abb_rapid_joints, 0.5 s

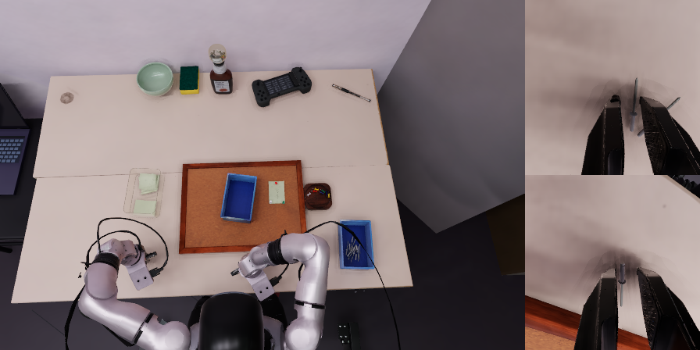R joints -104 -31 114 -17 -22 -19 48, 179 -25 13, -1 0 -100, -51 86 0, 15. L joints -94 79 -128 17 30 -45 -18, 219 300 13, -2 -1 -100, -41 91 0, 14. Camera 67 -46 1130, 35 -2 -94, -3 -100 1
T_ROB_R: MoveAbsJ [-104.2,-30.8,114.4,-17.3,-21.6,-19.1,47.8], vmax, fine, tool0;
T_ROB_R: g_MoveTo 15.3;
T_ROB_L: MoveAbsJ [-93.6,79.3,-128.2,16.9,30.3,-45.5,-18.3], vmax, fine, tool0;
T_ROB_L: g_MoveTo 13.7;

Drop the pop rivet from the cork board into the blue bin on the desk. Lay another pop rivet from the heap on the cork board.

T_ROB_R: MoveAbsJ [-107.1,-32.5,113.5,-19.7,-19.4,-19.4,48.9], vmax, fine, tool0;
T_ROB_R: g_MoveTo 0.0;
T_ROB_L: MoveAbsJ [-97.6,82.3,-128.4,15.4,29.9,-48.5,-21.3], vmax, fine, tool0;
T_ROB_L: g_MoveTo 0.0;
